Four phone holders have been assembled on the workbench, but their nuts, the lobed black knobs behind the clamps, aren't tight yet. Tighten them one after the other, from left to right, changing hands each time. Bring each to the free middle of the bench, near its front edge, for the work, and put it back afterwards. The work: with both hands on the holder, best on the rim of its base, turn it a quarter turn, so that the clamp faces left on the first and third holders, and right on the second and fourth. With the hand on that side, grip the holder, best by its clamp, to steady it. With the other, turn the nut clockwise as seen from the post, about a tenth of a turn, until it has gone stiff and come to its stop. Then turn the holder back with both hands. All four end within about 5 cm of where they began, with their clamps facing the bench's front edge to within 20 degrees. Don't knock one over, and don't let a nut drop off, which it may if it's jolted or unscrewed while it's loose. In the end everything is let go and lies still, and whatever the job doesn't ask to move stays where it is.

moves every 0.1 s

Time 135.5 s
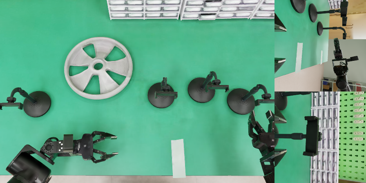C569 R612704309500518598600499500049e622661176 L488716281598518508509500400048e406665210

R500500492e500501492
R501501496
R500501499
hold
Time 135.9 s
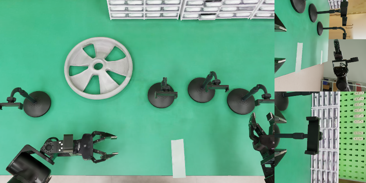C569 R612704308500518598600500500049e622661175 L488716281598518508509500400048e406665210

hold
hold
hold
hold
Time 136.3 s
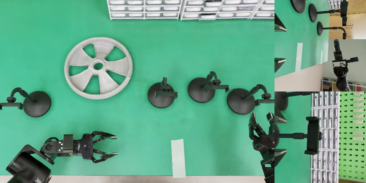C569 R612704308500518598600500500049e622661175 L488716281598518508509500400048e406665210

hold
hold
hold
hold
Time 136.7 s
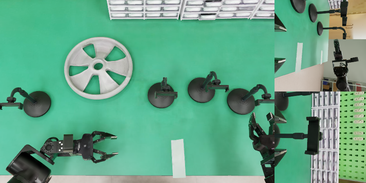C569 R612704308500518598600500500049e622661174 L488716281598518508509500400048e406665210

hold
hold
hold
hold
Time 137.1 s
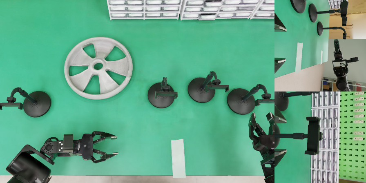C569 R612704308500518598600500500049e622661174 L488716281598518508509500400048e406665210

done
